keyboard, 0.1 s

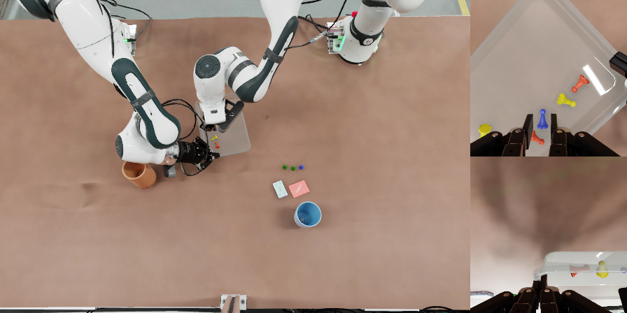R -89 1007 378, 73 67 16, -21 0 98, 4. L -93 994 496, -2 100 0, -57 -2 -82, 25. Camera 1037, -2 94 35, 100 2 0

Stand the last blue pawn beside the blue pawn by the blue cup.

R> x4 L> f3
